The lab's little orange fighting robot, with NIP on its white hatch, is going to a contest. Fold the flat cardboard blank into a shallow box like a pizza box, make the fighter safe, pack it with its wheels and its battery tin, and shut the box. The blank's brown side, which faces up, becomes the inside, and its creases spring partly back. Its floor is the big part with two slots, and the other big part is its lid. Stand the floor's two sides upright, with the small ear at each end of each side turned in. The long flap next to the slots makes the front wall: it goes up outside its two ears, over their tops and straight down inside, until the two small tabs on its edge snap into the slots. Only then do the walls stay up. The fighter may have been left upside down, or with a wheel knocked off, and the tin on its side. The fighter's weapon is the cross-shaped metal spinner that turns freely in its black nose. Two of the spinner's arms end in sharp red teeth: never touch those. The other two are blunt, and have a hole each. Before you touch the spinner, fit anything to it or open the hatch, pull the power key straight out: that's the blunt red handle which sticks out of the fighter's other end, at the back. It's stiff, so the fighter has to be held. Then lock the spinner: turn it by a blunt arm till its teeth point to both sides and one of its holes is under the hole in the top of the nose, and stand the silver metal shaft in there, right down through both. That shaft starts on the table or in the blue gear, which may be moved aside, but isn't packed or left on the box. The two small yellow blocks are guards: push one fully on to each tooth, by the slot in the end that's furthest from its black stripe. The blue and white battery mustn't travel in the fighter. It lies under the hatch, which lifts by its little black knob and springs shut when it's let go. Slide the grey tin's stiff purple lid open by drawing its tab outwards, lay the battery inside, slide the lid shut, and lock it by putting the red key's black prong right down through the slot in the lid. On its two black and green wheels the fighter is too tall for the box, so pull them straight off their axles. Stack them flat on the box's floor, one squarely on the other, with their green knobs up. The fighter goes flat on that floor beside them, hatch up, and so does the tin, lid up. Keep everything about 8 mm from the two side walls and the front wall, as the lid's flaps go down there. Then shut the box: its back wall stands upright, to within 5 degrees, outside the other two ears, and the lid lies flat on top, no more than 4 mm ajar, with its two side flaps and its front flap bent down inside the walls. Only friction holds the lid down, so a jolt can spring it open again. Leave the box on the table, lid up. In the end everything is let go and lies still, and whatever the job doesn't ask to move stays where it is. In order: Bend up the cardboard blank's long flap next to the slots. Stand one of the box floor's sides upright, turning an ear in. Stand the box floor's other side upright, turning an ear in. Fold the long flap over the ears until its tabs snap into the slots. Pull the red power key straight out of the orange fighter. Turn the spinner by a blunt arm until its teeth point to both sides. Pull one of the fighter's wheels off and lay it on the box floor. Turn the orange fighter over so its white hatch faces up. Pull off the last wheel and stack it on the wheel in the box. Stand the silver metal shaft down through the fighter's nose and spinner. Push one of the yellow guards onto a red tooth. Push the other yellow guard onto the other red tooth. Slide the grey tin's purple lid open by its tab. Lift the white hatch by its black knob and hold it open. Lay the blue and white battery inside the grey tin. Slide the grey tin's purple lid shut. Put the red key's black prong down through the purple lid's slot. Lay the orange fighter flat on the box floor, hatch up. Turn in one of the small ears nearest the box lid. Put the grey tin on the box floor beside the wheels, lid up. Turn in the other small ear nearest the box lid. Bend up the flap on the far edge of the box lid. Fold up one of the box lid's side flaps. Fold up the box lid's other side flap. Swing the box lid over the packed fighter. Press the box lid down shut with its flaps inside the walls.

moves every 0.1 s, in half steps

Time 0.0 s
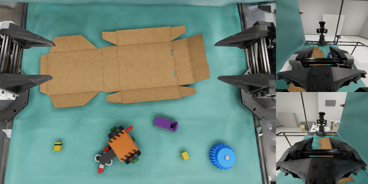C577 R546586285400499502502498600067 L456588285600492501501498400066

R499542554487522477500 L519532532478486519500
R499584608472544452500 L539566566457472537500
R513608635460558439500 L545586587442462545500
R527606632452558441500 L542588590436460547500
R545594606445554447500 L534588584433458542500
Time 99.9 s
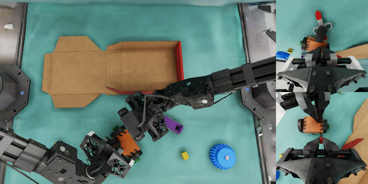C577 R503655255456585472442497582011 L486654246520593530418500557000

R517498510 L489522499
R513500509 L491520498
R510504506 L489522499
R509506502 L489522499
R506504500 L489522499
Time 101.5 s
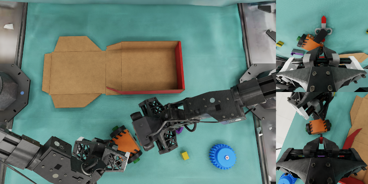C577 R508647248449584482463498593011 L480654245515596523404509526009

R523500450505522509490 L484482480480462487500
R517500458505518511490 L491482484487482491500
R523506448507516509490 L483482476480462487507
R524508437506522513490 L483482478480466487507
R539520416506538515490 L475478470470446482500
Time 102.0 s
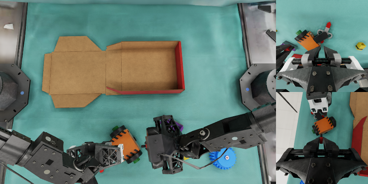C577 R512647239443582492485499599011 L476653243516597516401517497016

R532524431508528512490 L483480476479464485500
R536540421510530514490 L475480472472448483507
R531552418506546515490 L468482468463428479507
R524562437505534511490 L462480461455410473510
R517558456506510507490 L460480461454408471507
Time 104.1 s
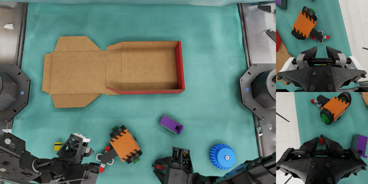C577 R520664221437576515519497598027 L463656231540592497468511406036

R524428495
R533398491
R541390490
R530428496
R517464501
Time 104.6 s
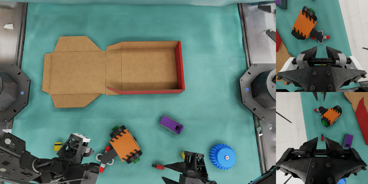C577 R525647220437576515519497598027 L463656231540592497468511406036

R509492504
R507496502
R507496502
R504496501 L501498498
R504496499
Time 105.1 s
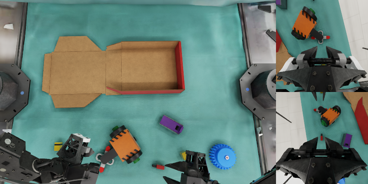C577 R525646220437576515519497598027 L463655231540592497468511406036

hold
hold
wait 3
L509510502500498500500
L518520503501496502500
L522526504
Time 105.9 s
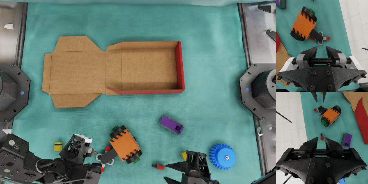C577 R526646220437576515519497598027 L465657231540592498469511406036

L521522507501496502500
L516516506
L512514505
L511516501
L509516502
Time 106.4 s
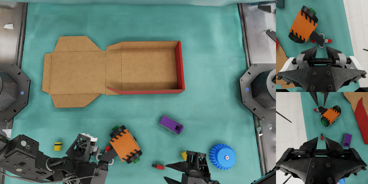C577 R526646220437576515519497598027 L467661231539592498470511405036

L509516504
L507514504
L507508502
L502506501
L503502503
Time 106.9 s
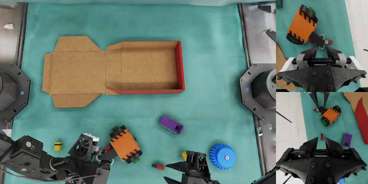C577 R526646220437576515519497598027 L468663231539592498470511405036

L503500503
L503500503499498498478
L502500501499498498478
L501502502502500499487
L499502502502500501491
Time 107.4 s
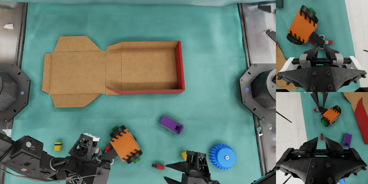C577 R526646220437576515519497598027 L469663231540592498471511405024

L499502502500500500491
L498502501500500500491
L499502502
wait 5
L497502497498480499490
L498502492495458497490
L497502488493446496490
L497502488495444495490
L498502486495444495490
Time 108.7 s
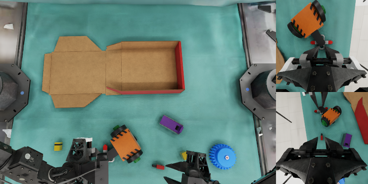C577 R526646220437576515519497598027 L469663229541591508506506400024

L500502485495444495490
L500502485495444495490
L500502485495444495490
L503502487495444495490
L503502487493444496490
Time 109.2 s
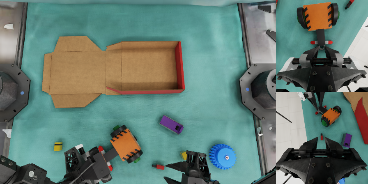C577 R526646220437576515519497598027 L471663226539590521550499413024

L502502491495464497490
L498502494500486500490
L497504497
L497502497
L497502497501500502514
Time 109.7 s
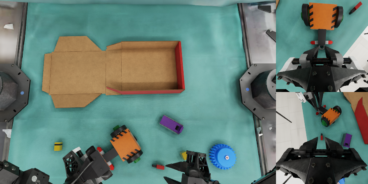C577 R526646220437576515519497598027 L472663225537590524559498419025

L497502497
hold
L501496496500500500492
L501496496499502498491
L501496496499502498494
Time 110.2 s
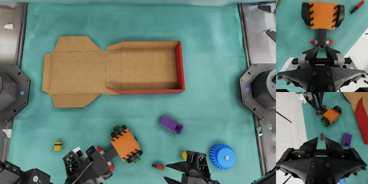C577 R526646220437576515519497598027 L471664225536590525560498420029

hold
L499496498
hold
L499498498500500500507
L499498498498500501507
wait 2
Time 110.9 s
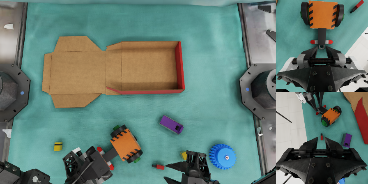C577 R526646220437576515519497598027 L471664225536590524559498419034

hold
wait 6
L490476494
L482454488
L498452499496502507500
L517462510489504513500
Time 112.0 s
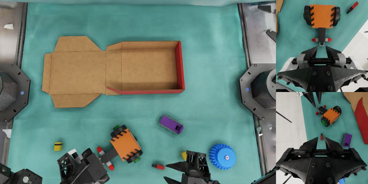C577 R526646220437576515519497598027 L470658224534591522557499418034

L546476531483502521500
L565484546480498526500
L550492536485496519500
L537498527487496514500
L528504517490500515500
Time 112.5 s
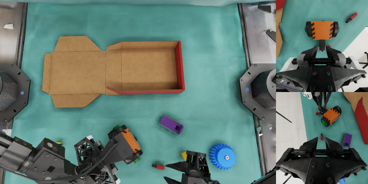C577 R526646220437576515519497598027 L479653231521597511555498417034

L522506510493500512500
L515508510496496507500
L507522504
L506534500
L509540502
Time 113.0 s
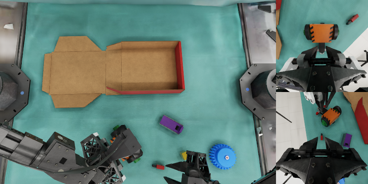C577 R526646220437576515519497598027 L481655233518598508556497417034

L508540506
L504536507
L503528510
L501528510
L501528510
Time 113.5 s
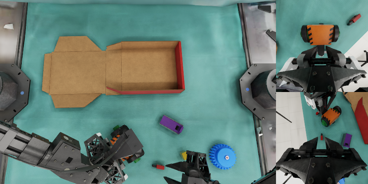C577 R526646220437576515519497598027 L483659232518598508555496417034

L499532511
L498532509
L499530511
L496524509
L496518509
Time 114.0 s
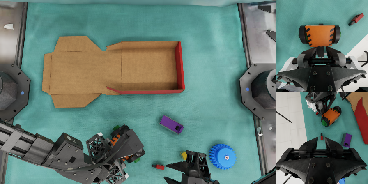C577 R526646220437576515519497598027 L483662232518598508555496417034

L494518510503496503466
L494518510503496503466
L494518510503496503476
L494518508503496503476
L496516507501498502476
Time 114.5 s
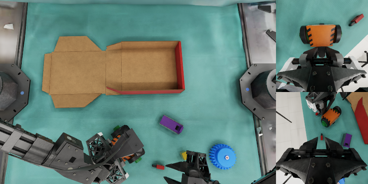C577 R526646220437576515519497598027 L483662233519598508555496417025

L496516507
L496516507
L496516507
L496516507
L496516507
L496516507
L496516507
L496516507
L496516507
L496516507
L496516507
L495512505503496503506
L497508505503496503500
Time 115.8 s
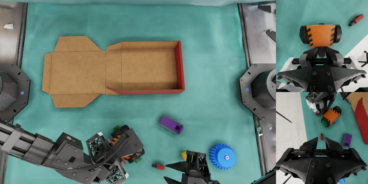C577 R526646220437576515519497598027 L483662233519598508556496417025

L497504503501494504515
L498500499501494504515
L499500498501496502510
L503498497
L505504496
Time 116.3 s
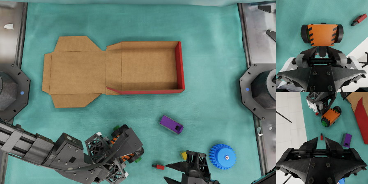C577 R526646220437576515519497598027 L483662233517598509557498418039

L505508496
L506512498
L504512499
L504510499
L502506499
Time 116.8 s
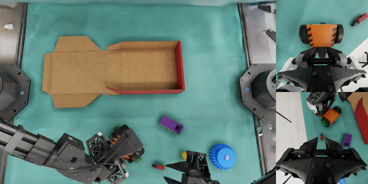C577 R526646220437576515519497598027 L483663233517598509557497418039

L502504499
L502504501
L502504499
L502504501
hold
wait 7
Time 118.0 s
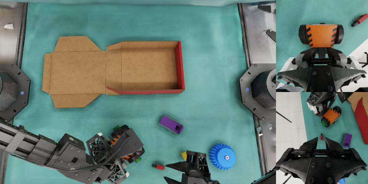C577 R526646220437576515519497598027 L483664233517598509558498418039

hold
hold
hold
hold
hold
L500504500
L500506500
L500504500500500500461
L500502500500500500461
L500502500500500500474
L500502500500500500474
L500502500500500500474
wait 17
L498478501
L498456501
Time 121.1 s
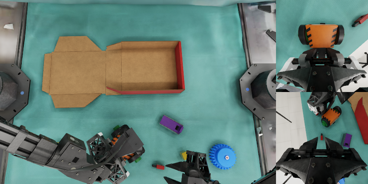C577 R526646220437576515519497598027 L483664233516598510558498419028

R511468518 L501438502
R522436535 L506420500
R529430537490482488500 L517410510495486495490
R528442534483468476500 L522412519493472498490
R522468525470460475506 L527418530491462498490
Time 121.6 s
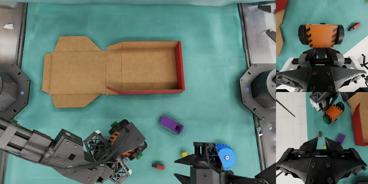C577 R532634225442582501502500600028 L485653236513599511566500425028

R516486518461458480506 L531422535491458498490
R506488515454464499506 L531424535489458497490
R499484513455476509500 L528426534489458497490
R493484512464488512500 L520442519493474496490
R492486515471496514500 L520442519493474496490
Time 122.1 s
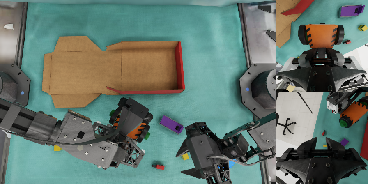C577 R534629230446577466474524594035 L490644244508599509585498447028

R486486523476502517500 L513454509495484495490
R484490523483508513500 L509460502495490495490
R484494523485512506500 L514454513495482495490
R490498517487508504500 L513456509495484495490
R490498517487506506500 L510460507496490495490
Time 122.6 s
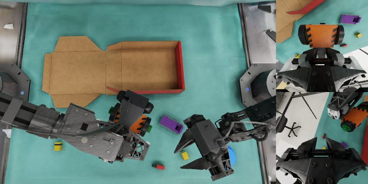C577 R533626233439567458468528591035 L493641247507599508590498457028

R486496518486508508500 L504468501496498495490
R484496523486512508500 L503470495
R489498526484512509507 L510456507495486495490
R487496535485514513507 L511456509495486495490
R480494547486518518500 L511466509497490497490
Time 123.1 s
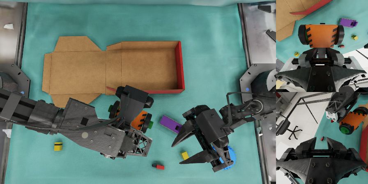C577 R532625237431558456465527590041 L494638248507600507593497463028

R469482582484524538500 L514466519496482499490
R471476627492536560500 L517460524494470500490
R473472668498550575500 L524456535492460500490
R490492684514562577506 L526458540492458500490
R504512676524558570506 L524462541492458502490
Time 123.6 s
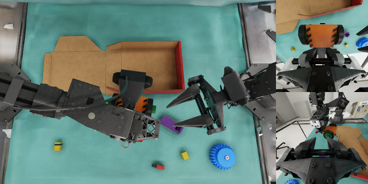C577 R528621264404516478479508597045 L499631255505600504599495488028

R513520625521542546500 L515476525494474502490
R511516570510524520500 L507490509498490501490
R506516527503510503500 L501498496
R505518509 L500500492
R504518507 L500498492
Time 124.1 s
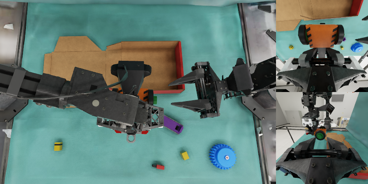C577 R529621275400500491491499600047 L501629259505600503600495497028

R504518507 L500500492
R504518507 L498500494
R502514506 L498498494
R501508504
R501504504
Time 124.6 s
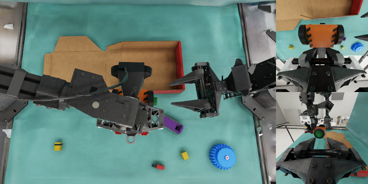C577 R529623275400502492492499600047 L500629258504600503600496496028

R501502504
hold
hold
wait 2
R495500505500494500500 L507498504498488501490
R491500513500488500500 L512496507499474502490
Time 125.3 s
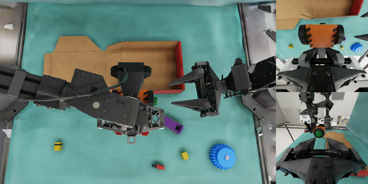C577 R530624276400503491491498600047 L501628258504600503600496498028

R486502518498486501500 L515496510499470502490
R486500516498486501500 L516496514499472502490
R486494508499486502500 L515498517498476501490
R485494506499486502500 L514496519498476501490
R486494508499486502500 L513496517498476501490
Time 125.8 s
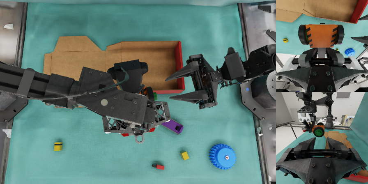C577 R528625280402504481481499598047 L504627259503600502598497519028

R486494510499486502500 L513496517498476501490
R490492507499490504500 L510498514498484501490
R492492500 L505500511499492502490
R493492496 L503500510
R493492496 L501498510
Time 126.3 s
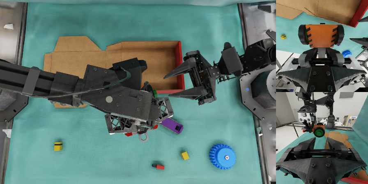C577 R528625282403503477476499597047 L505627259502600501596498526028

R493492498 L501498510
R495494497 L501500510
R498496499 L501500510
L502500506
hold
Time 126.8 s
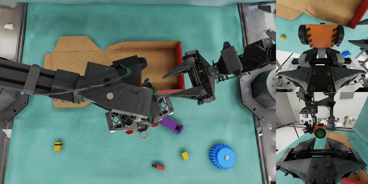C577 R527624282403502476476499597047 L506627261501600501596498528028

hold
hold
R485502490
R472502483
R473504477
R480502481
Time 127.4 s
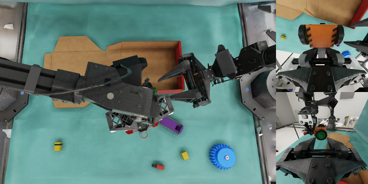C577 R523624279403502476476500597047 L506627261501600501596498528028

R484502486
R490502493
R495504495
R491502496
R488500493
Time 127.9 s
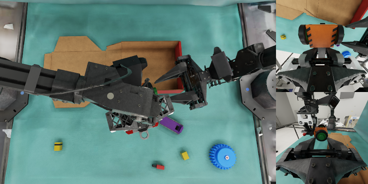C577 R521624278403502476476500597047 L506627261501600501596498528028

R485500492
R483500492
R484500494
R483500492
R490502494
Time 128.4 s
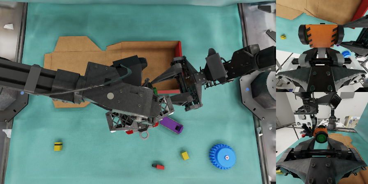C577 R517624277403502476476500597047 L506627261501600501596498528028

R495502495
hold
hold
hold
R501500498501500502460
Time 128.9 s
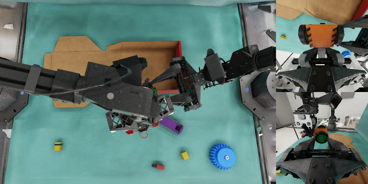C577 R517625277403502476476500597041 L506627261501600501596498528028

R501500498501500502460
R499498496501498502466
R501500496500498500479
R501500498500498500479
R501498498501498502479
hold
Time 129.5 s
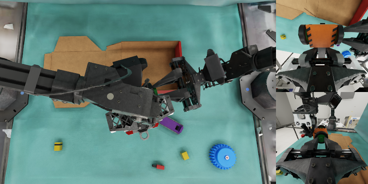C577 R517625277403502476476500597022 L506627261501600501596498527028

hold
hold
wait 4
R509500502
R519500503
R529500506
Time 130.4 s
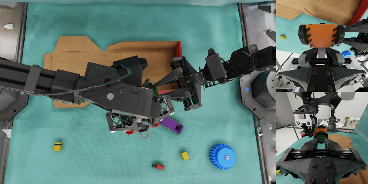C577 R518624277403501476476499597022 L506627261502600501596498527028

R534498509
R547500518503500495490
R555502526504498491490
R544506544510494478490
R526510563515490467490 L498500494
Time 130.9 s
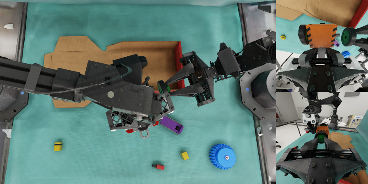C577 R527624280405509469469498595022 L506627262501600502596498528028

R516512570520488459490 L498500494
R508510573523486458490 L498500494
R506506571526484459490 L498500494
R504506574526484459490 L498500494
R504506574526484459490
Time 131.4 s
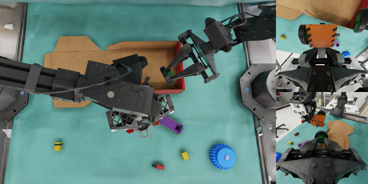C577 R529626293420543459453497588022 L506627262501600501596498528028

R503504576526484461490
R502504572525488462490
R498506567524492460490
R496512559521508457490
R492512554520524455490
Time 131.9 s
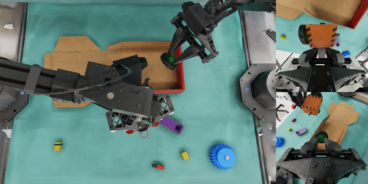C577 R530628305443573463448502585022 L506627261501600501596498528028

R490514544520532455490
R488516539521534457490
R486514539523534456490
R486514539523532458490
R486512537522532459490
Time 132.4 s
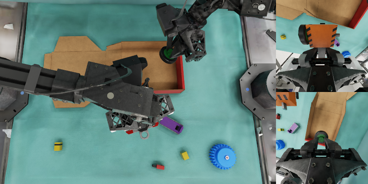C577 R529633311470594486472506596022 L506627261501600501596498528028

R485512535521532457490
R486514533521532457490
R486514531521530457490
R486524525515522471490
R486530518508514485490
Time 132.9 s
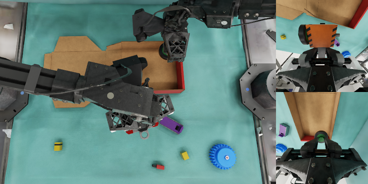C577 R527639316502600501493499600022 L506627261501600501596498528028

R487540512504508499490
R487546506501504504490
R487530504500504506490
R492516500500504506490
R494504500499504504490
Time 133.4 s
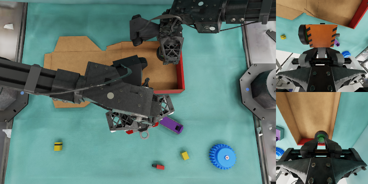C577 R526646317504600503495497600022 L506627261501600501596498528028

R496500499
R494500500
R494498500500504506490
R496498499
hold
R498496501
